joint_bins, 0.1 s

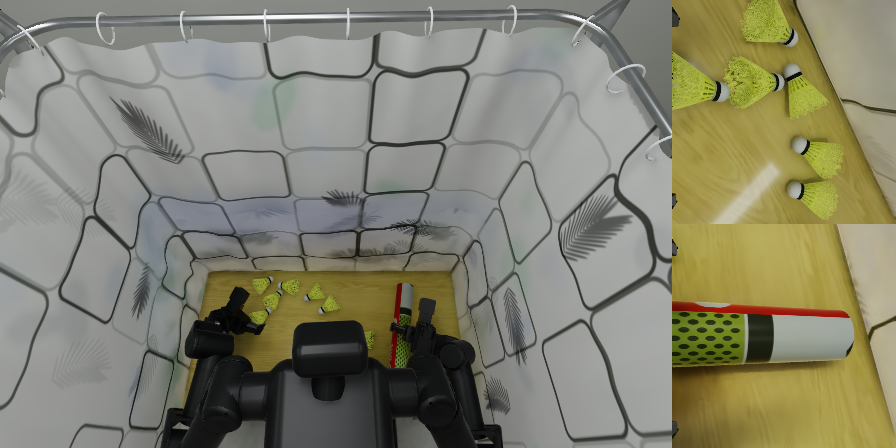R joints 33 -23 -20 -138 -86 67 -50, 263 -271 93, 46 8 -89, -19 -97 -18, 107. L joints 24 29 11 -137 -10 63 -60, 314 268 113, 39 -46 -80, -65 -75 11, 107. Camera -120 -19 1436, 52 0 -85, -2 -100 -1

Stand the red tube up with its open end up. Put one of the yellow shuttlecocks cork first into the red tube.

128 128 128 128 128 128 128 255 115 137 114 138 112 133 115 255
